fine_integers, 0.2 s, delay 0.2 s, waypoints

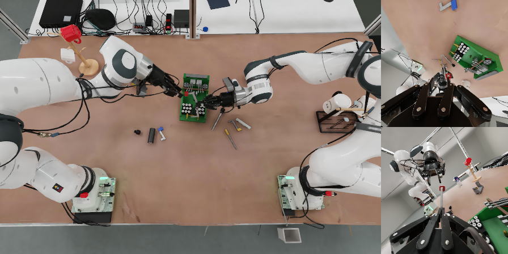R 358 -13 187, -14 99 -7, 82 7 -56, 6. L 371 76 278, -15 -69 -71, 91 18 -37, 39. Camera -88 20 1054, 35 1 -94, 0 -100 -1
35794,-1287,18725,-14277,-8821,-6333,627,37149,7615,27849,15320,21639,-10140,3928

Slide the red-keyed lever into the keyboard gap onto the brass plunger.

34904,-1587,18706,-12508,-9932,-7808,47,37316,7110,27766,14922,21399,-10622,3952
